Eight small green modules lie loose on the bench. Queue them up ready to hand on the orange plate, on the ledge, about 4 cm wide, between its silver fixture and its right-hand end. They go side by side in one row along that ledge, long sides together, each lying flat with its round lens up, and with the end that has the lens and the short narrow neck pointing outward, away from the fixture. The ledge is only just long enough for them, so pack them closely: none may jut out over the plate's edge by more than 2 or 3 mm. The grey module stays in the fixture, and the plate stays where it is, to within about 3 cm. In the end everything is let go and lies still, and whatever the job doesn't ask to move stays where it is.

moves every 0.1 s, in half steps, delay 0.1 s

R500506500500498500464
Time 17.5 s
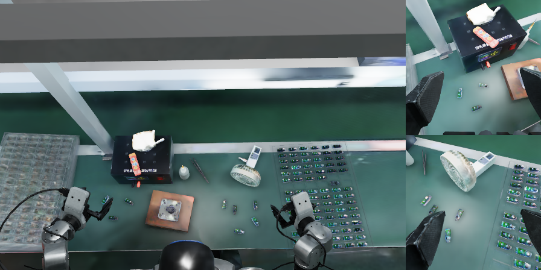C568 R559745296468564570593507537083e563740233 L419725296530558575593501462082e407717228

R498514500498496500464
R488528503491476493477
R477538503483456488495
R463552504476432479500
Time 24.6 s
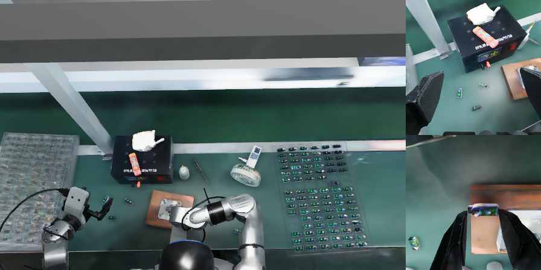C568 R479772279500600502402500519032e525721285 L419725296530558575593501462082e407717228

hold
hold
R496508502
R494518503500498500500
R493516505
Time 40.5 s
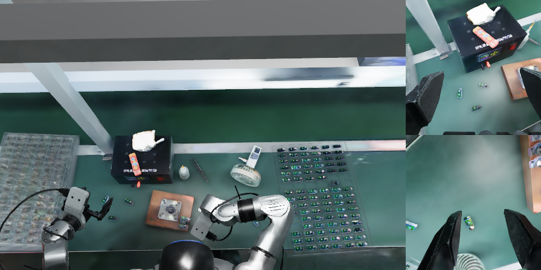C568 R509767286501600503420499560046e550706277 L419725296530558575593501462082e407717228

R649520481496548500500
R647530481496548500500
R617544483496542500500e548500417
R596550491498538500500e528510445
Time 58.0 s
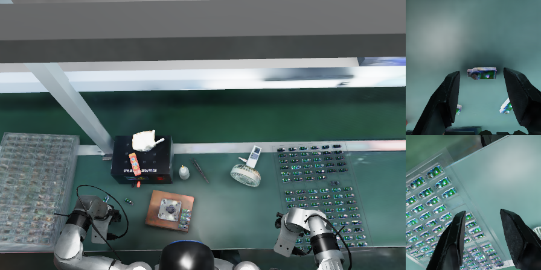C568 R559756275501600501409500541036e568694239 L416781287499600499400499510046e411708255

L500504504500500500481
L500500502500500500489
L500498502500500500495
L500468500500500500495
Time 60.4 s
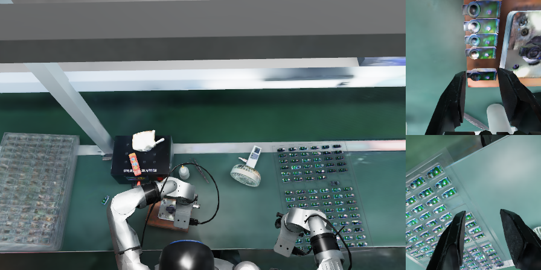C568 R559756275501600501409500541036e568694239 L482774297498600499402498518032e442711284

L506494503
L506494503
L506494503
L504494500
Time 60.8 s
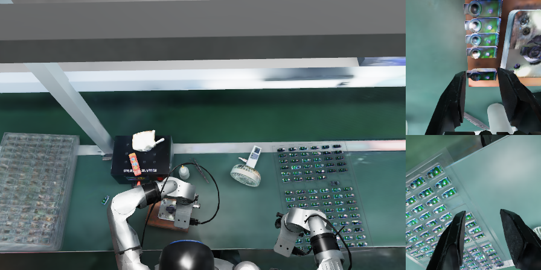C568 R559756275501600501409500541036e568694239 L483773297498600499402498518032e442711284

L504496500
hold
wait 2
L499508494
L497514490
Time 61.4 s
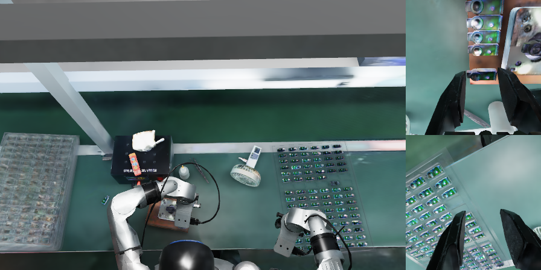C568 R559756275501600501409500541036e568694239 L483773298498600499402499518032e442711284

L493518487
L491518487
L489514491
L489510493
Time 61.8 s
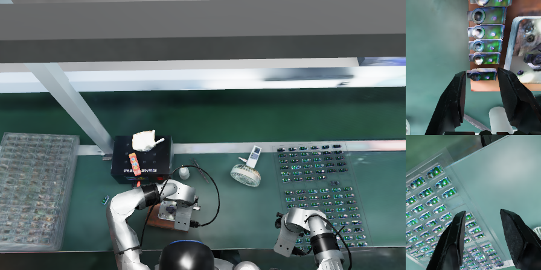C568 R559756275501600501409500541036e568694239 L483775296499600499402499518032e441712284

L486508496
L486508498
L490506499500500502514
L496506498500500502505
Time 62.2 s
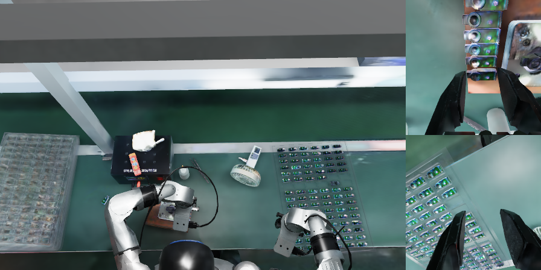C568 R559756275501600501409500541036e568694239 L482775296500600500402500517036e440712284

L498504498
L494500497
L496482496
L498464496
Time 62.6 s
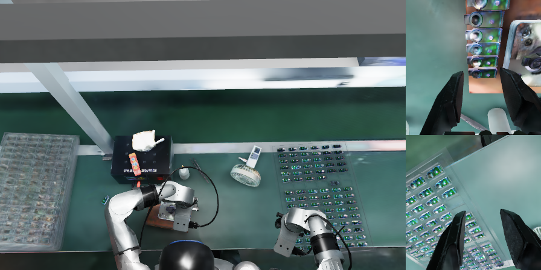C568 R559756275501600501409500541036e568694239 L482774295499600500402499518037e439711284

L488454499500504500500
L476456499498510500500
L429470504498518502500
L390484508498524502500
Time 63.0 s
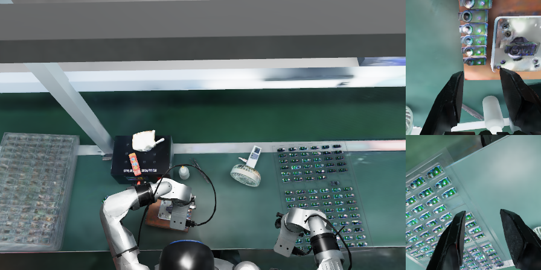C568 R559756275501600501409500541036e568694239 L478766296499600500402499521037e434708281

L351498515500526502509
L335508515500530502509
L327526516498530502506
L323538518500530504500
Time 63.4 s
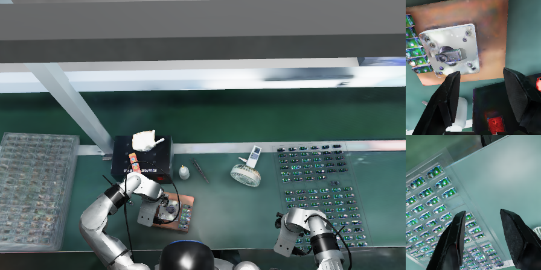C568 R559756275501600501409500541036e568694239 L455767298501600500405501533045e424709274

L347548517499526506500
L363546521503522512500
L403546517503514510500
L436540513505512511500
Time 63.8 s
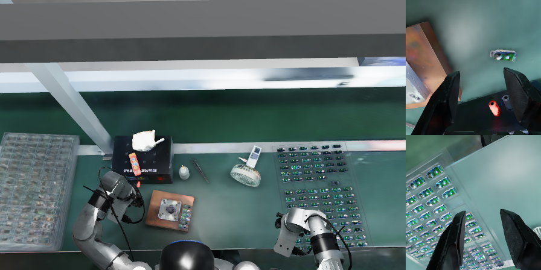C568 R559756275501600501409500541036e568694239 L434774300502600499411503545046e419713269

L472528499499506506500
L482514496499502506500e500494500
L485508494497500506500e500492500
L489508491
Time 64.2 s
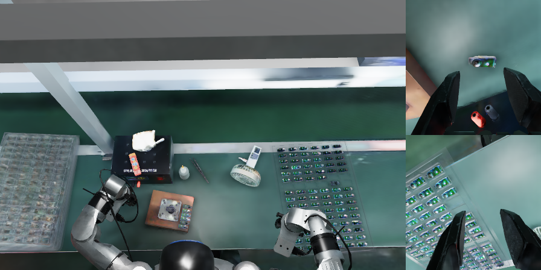C568 R559756275501600501409500541036e568694239 L430777302501600501413500549046e418714268

L487510490496498504500
L491506493
L491504495
L493504495
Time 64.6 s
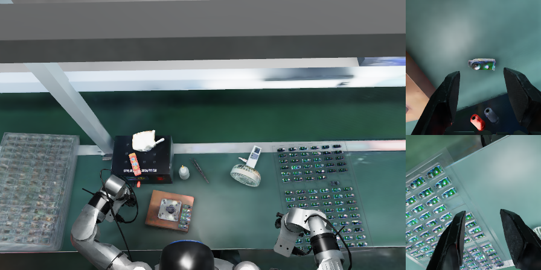C568 R559756275501600501409500541036e568694239 L430778302500600500413500549046e418713268

L494502497
L496500500
hold
hold
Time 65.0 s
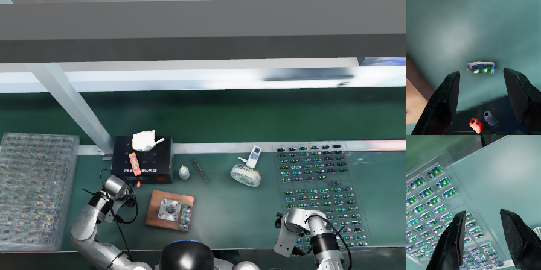C568 R559756275501600501409500541036e568694239 L429778301499600499413500549046e418713268

hold
L500510502500504500500
L500520502500508500500
L502522502500508500500
L504518500
L504510500500502500481e504488504
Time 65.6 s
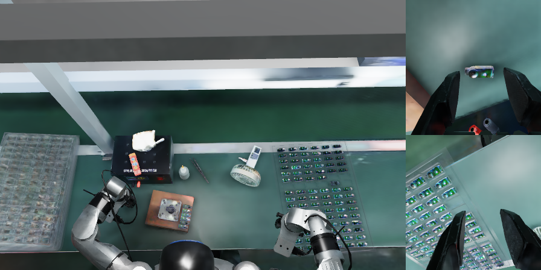C568 R559756275501600501409500541036e568694239 L429781301499600499414499551046e418714268

L502506500500502500481e504482504
L504502496498500498489
L503504492498498498495
L503478494498498500495
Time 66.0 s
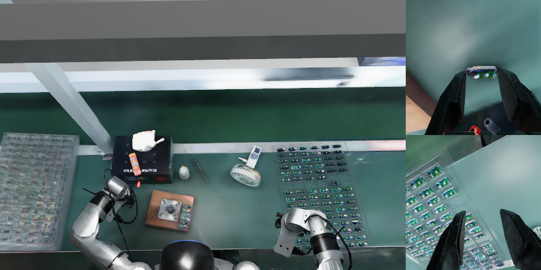C568 R559756275501600501409500541036e568694239 L429781302499600501415499552032e419711269

L503454494498498500495
L527436495498492500505
L551434492496488498500e515458510
L598446491496482496500e529466525
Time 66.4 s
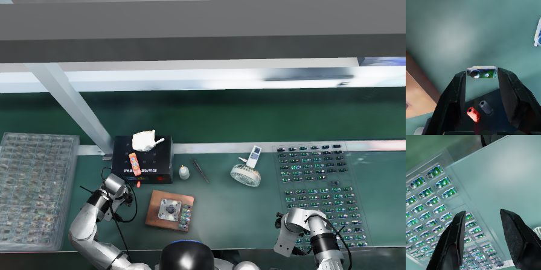C568 R559756275501600501409500541036e568694239 L430773302497600501413497549032e419708269

L624464488494478495500
L645490478491474493500
L650494487495472493500
L650500487495470493500
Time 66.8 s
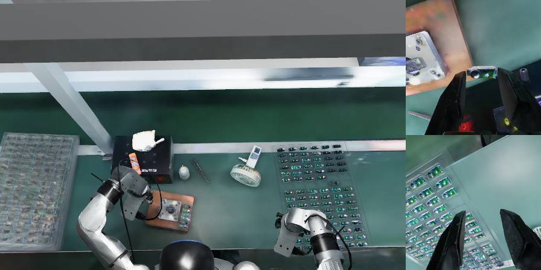C568 R559756275501600501409500541036e568694239 L453767303497600502408496538032e428703276

L648502487494470495500
L638504492496470496500
L627506494496470496500
L589514496496476496500e552526522
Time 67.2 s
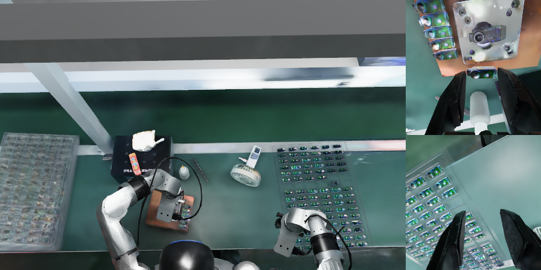C568 R559756275501600501409500541036e568694239 L474768301497600500404497528032e439702282

L556520500498480498500e533530514
L528516503500488496500
L520512502500494496500
L512504501
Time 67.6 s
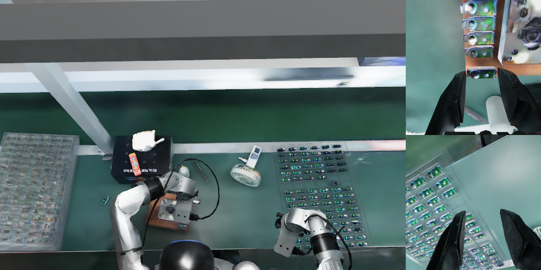C568 R559756275501600501409500541036e568694239 L483773301497600499402497518032e445706285

L510500501
L510496501
L508496499
L510496499
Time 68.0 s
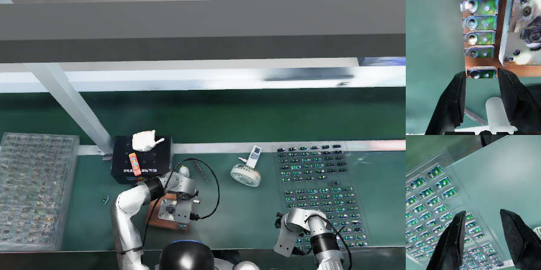C568 R559756275501600501409500541036e568694239 L483773301497600499402497517032e445707285

L510498497
L508498497
L506498499
L504498498
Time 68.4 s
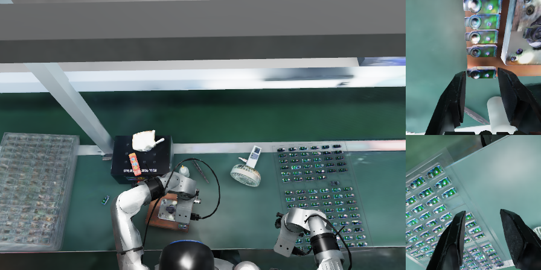C568 R559756275501600501409500541036e568694239 L483773301498600500402498518032e446707285

hold
hold
hold
hold
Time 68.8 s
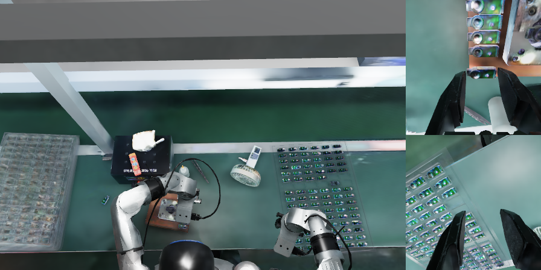C568 R559756275501600501409500541036e568694239 L484773301498600499402499517032e446707285

L498506496
L497512494500498500500
L495516487
L489516487
L487512488
L485510492
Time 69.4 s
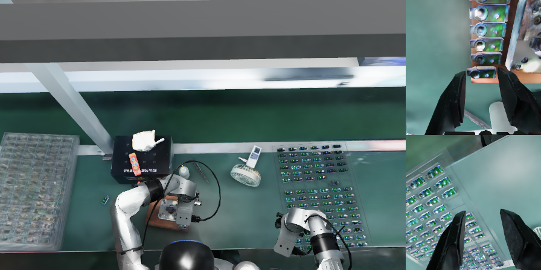C568 R559756275501600501409500541036e568694239 L484775299499600499401500516032e445708285

L486506496
L486506498
L490506499502500502514
L494504499502500502505
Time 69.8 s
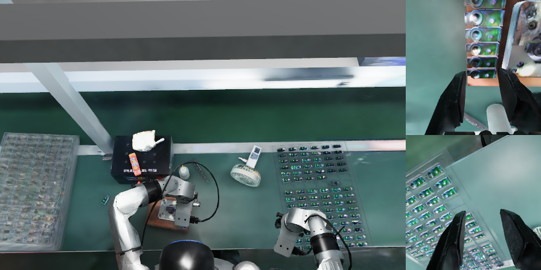C568 R559756275501600501409500541036e568694239 L483775299500600499401500516034e444708285

L498502498
L494498499
L496480500
L496462498
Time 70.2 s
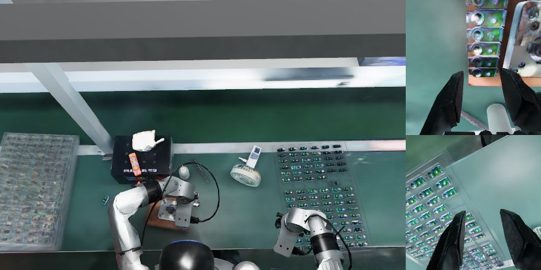C568 R559756275501600501409500541036e568694239 L483775299499600500401500515037e443707284

L489452491498492502500
L482454480498484500500
L447470456498466500500
L419484436498454500500
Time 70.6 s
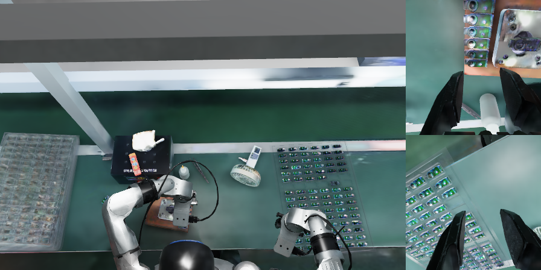C568 R559756275501600501409500541036e568694239 L480767298499600500400499508037e439703282

L390496425498448502509e384500424
L380504426498450504509e388510405
L373504445500452502506
L375502464502454502500
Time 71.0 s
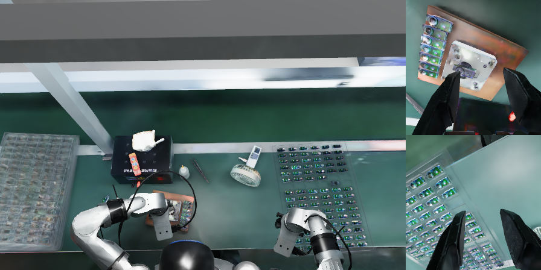C568 R559756275501600501409500541036e568694239 L458765287501600500405501470046e419702266

L373506483498454504500
L372510493494454503500
L367514519494452503500
L363516535496448502500
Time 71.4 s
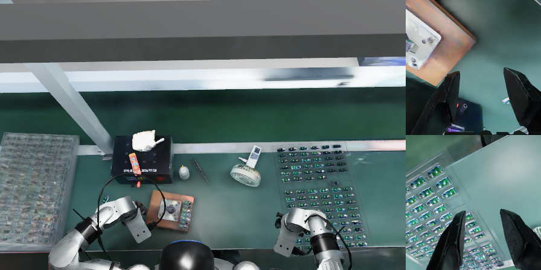C568 R559756275501600501409500541036e568694239 L435764287500600501419500441046e411702252

L363530557496448502500
L363542571496444500500
L385554569496448500500
L402556561500450502500e526562573
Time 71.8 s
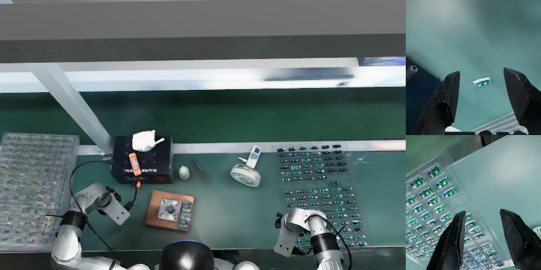C568 R559756275501600501409500541036e568694239 L416770297500600499437499422046e412705255

L438546535500466502500e517554544
L465530522504478500500
L483506510504490500500
L490506499
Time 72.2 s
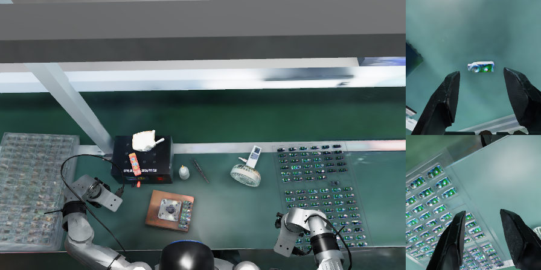C568 R559756275501600501409500541036e568694239 L406778304499600498452498412046e415712264

L495504493
L495504491
L495504491
L493504491
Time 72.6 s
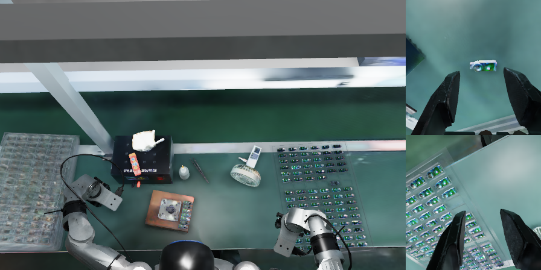C568 R559756275501600501409500541036e568694239 L406778305500600499453499412046e415713264

L493504493
L494502495
L496502496
hold
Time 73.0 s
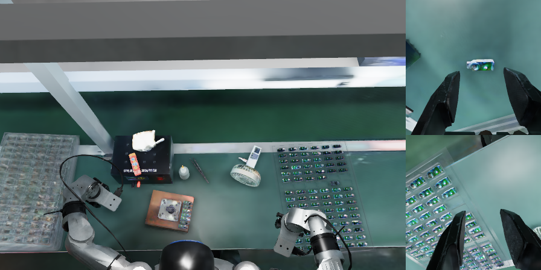C568 R559756275501600501409500541036e568694239 L406778304499600499454498411046e415713264

hold
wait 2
L502510500
L504520502500498500500
L504520502
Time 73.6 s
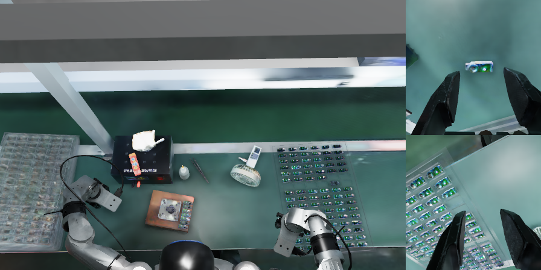C568 R559756275501600501409500541036e568694239 L406780303500600498453498412046e415714264

L500516504
L498508504502498502481
L498504502500500502481
L496500502500500502489
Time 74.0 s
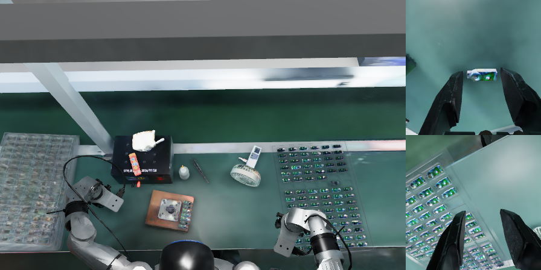C568 R559756275501600501409500541036e568694239 L407782304500600498454499411035e416715265

L496498500500500502495
L498474500500502502495
L500450500500506502495
L522432484500520500505
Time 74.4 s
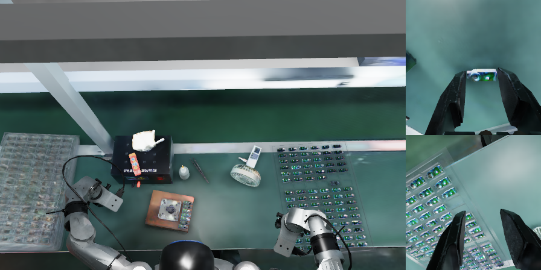C568 R559756275501600501409500541036e568694239 L406778304499600498454498411032e414712263

L548430467500534498500
L591448442500550498500
L621466427500558500500
L643484432500564500500
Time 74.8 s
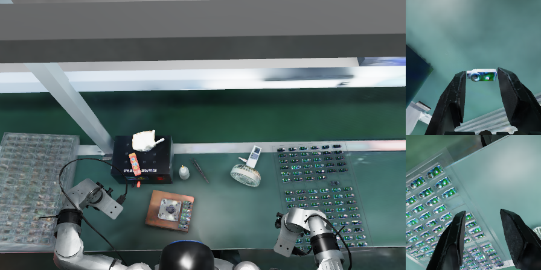C568 R559756275501600501409500541036e568694239 L414769296500600498439499421032e412706256

L649492447502564500500
L647498468502562502500
L643498482504560500500
L640496506504560500500e536530591
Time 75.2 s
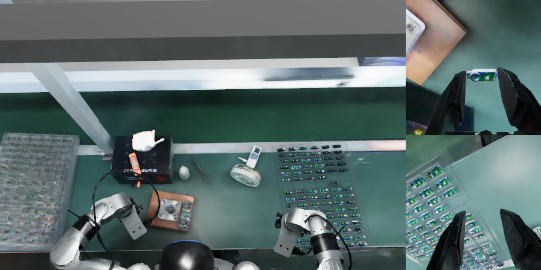C568 R559756275501600501409500541036e568694239 L443768287500600497412498452032e413705257

L637494520504558500500e555536603
L639492548506556499500
L635488568508554499500
L623496583506552499500
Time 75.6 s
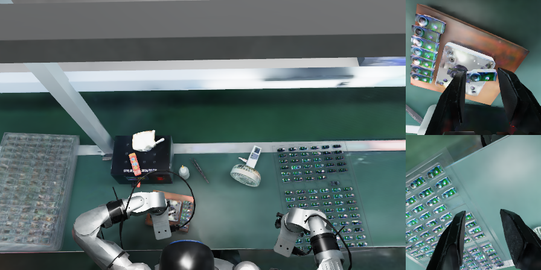C568 R559756275501600501409500541036e568694239 L468768292498600497401498488032e426710274

L611500589504552498500
L574508573504540498500
L544516553504530498500
L515516530504516498500
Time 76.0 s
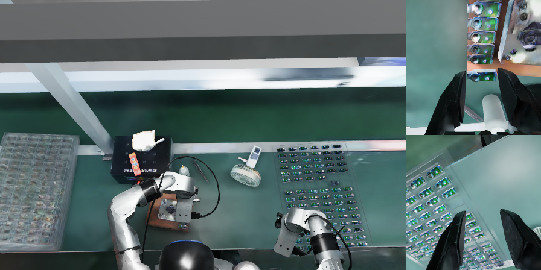C568 R559756275501600501409500541036e568694239 L483771303498600498401498514032e443713285

L509516513502508498500e518498504
L501508506e506492501
L504502502
L508496503
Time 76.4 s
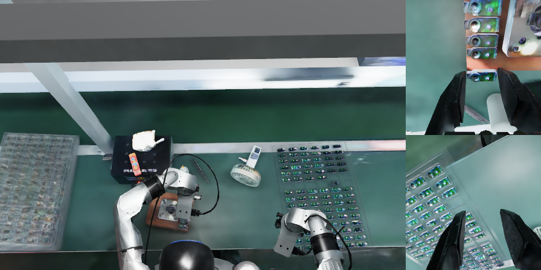C568 R559756275501600501409500541036e568694239 L483774304498600498401498516032e445714285

L507492505
L507492505
L507492505
L506494503
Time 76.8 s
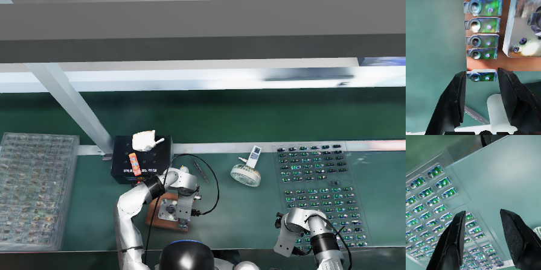C568 R559756275501600501409500541036e568694239 L484773304498600499401498517032e446713285

L506494503
L504496500
hold
hold
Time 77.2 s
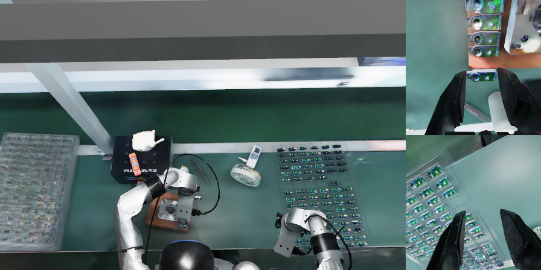C568 R559756275501600501409500541036e568694239 L484773304499600499401499517032e446713285

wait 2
L494510495
L487518488
L489520489
L493518491
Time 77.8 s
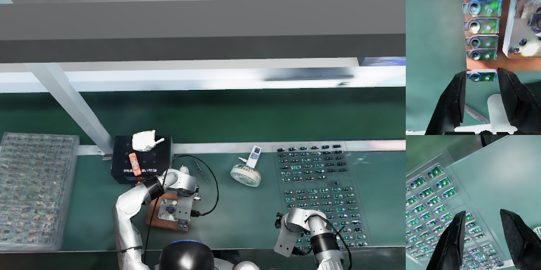C568 R559756275501600501409500541036e568694239 L483774304499600500402499517032e445714285

L497512492
L497508490
L496504485
L494504481
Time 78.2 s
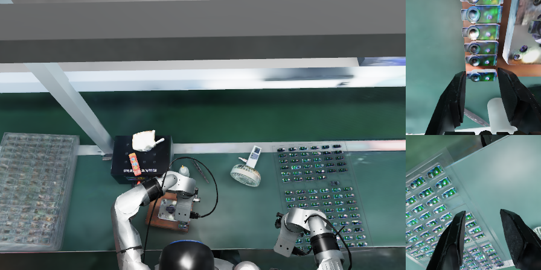C568 R559756275501600501409500541036e568694239 L483775303499600500402499518032e443714285

L494504483
L495504489
L497506494
L497510494
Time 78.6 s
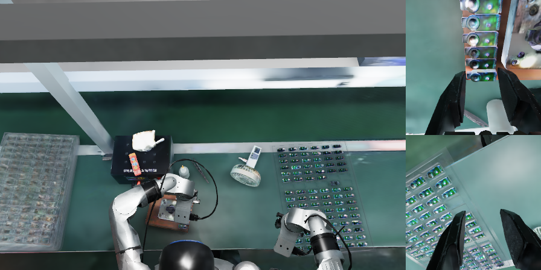C568 R559756275501600501409500541036e568694239 L483775301499600501401499517032e442714284

L496510496498500502514
L496508496498500502511
L496508496498502502507
L499506494
